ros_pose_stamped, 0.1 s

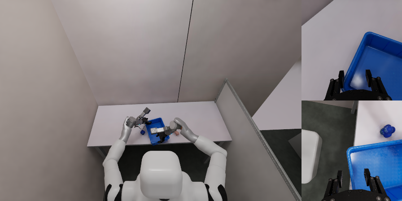R 435 10 125, 2 50 -87, 97 19 13, 46. L 634 94 103, 51 -51 -69, -71 -70 -1, 46. Camera -99 36 1222, 66 3 -75, 1 -100 -3
right_pose: {position: {x: 0.4346, y: 0.0105, z: 0.1254}, orientation: {x: -0.602, y: -0.756, z: -0.207, w: 0.152}}
right_gripper: {position: 0.0456}
left_pose: {position: {x: 0.6344, y: 0.0943, z: 0.1031}, orientation: {x: 0.847, y: -0.359, z: 0.364, w: 0.147}}
left_gripper: {position: 0.0456}

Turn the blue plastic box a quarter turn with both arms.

right_pose: {position: {x: 0.4316, y: 0.0170, z: 0.1238}, orientation: {x: -0.583, y: -0.776, z: -0.195, w: 0.141}}
right_gripper: {position: 0.0445}
left_pose: {position: {x: 0.6368, y: 0.0952, z: 0.1005}, orientation: {x: 0.851, y: -0.364, z: 0.349, w: 0.146}}
left_gripper: {position: 0.0446}
